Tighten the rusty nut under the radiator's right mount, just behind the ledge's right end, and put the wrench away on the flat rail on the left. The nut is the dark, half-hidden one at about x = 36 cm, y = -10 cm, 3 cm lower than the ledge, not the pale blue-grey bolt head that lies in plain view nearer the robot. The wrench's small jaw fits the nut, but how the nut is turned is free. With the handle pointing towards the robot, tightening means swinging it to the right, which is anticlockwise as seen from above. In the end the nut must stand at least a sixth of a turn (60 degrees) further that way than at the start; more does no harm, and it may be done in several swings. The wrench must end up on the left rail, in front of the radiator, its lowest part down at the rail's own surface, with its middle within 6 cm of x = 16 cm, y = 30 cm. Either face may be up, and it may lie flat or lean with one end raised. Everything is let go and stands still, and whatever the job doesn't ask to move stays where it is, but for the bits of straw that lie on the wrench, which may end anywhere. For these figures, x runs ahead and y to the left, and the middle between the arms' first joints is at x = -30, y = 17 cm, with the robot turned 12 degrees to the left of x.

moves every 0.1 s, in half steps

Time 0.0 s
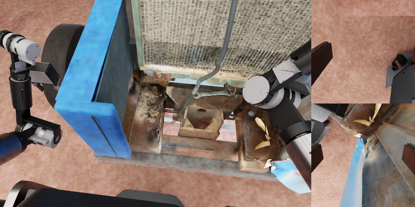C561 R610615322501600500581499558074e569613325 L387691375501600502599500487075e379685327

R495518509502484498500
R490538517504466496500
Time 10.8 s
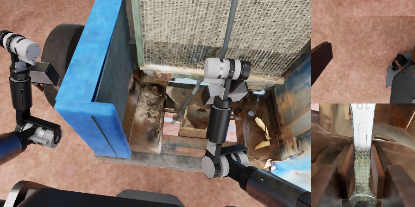C561 R561691356498599515401500487017e551679293 L387691375501600502599500487074e379685327

R500500500500504500511
hold
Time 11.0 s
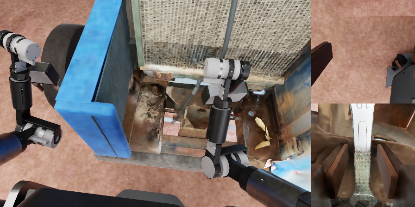C561 R561691356498599515401500488026e551679293 L387691375501600502599500487074e379685327

hold
hold
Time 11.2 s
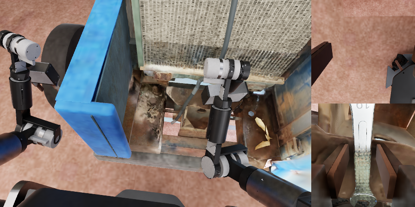C561 R561691356498599515401500488025e551680292 L387691375501600502599500487074e379685327

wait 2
R499496488517500486500
R499492474531502474500
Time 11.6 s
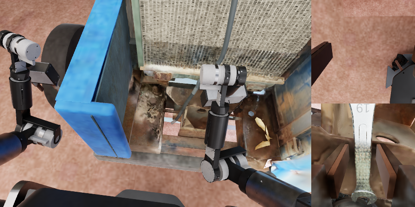C561 R561690355505597524401508489025e551684288 L387691375501600502599500487074e379685327

R499502468537498472500
R501510470541492473500e567590428
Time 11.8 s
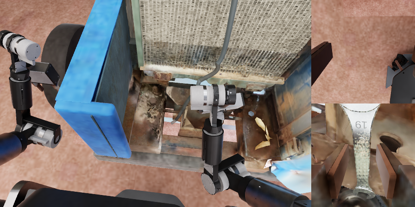C561 R561690352515591539403520490025e554691281 L387691375501600502599500487074e379685327

R500514480523494485500e569560464
R501514494504498496500
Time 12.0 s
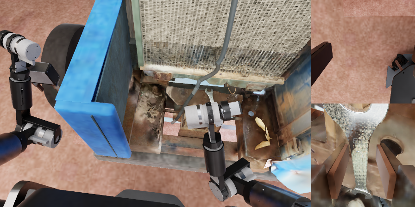C561 R562692350518588544404524490025e560697278 L387691375501600502599500487074e379685327

R500506500500500498492
R500504500500500500492
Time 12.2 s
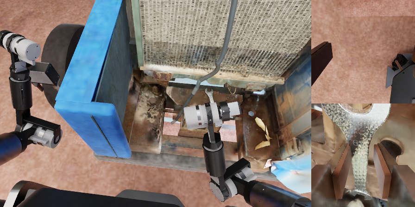C561 R561692350518588544404525490019e561697278 L387691375501600502599500487074e379685327

R500502500500500500479e515504504
R502500500500500500482e515502506
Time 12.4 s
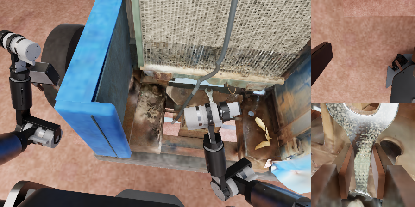C561 R561692350518588544404525490015e562697278 L387691375501600502599500487074e379685327

R502498502500500500486
R500500500500500500486
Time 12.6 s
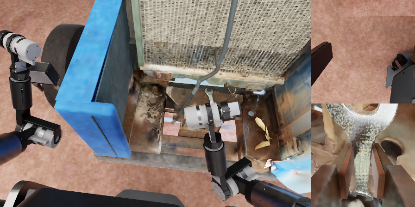C561 R562692350518588544404525490015e562697278 L387691375501600502599500487074e379685327

R500500500500500500486
R500494500
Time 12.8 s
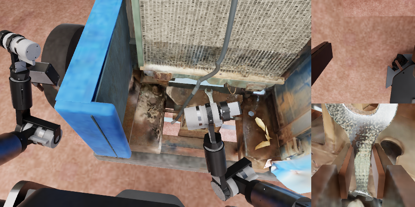C561 R562692350518588544404525490015e562697278 L387691375501600502599500487074e379685327

R500486500
R504474502494506499490
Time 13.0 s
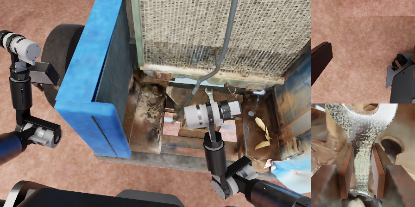C561 R562690350519588543404525490015e561695280 L387691375501600502599500487074e379685327

R507466505488510497490
R503478506494506499490
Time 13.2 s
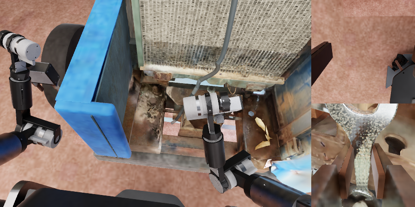C561 R562687351521590539404525492015e560692284 L387691375501600502599500487074e379685327

R500494504e507494513
Re511500507
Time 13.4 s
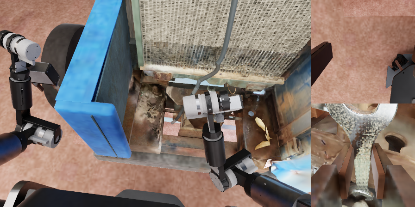C561 R562687351521590539404525493015e561692285 L387691375501600502599500487074e379685327

hold
hold
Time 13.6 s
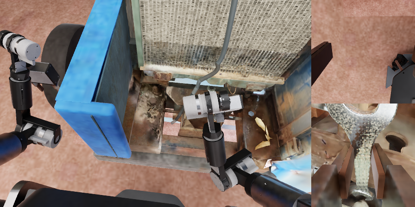C561 R562687351521590539404525493015e561692285 L387691375501600502599500487074e379685327

hold
R523494491494508501490
R544488483488516501490
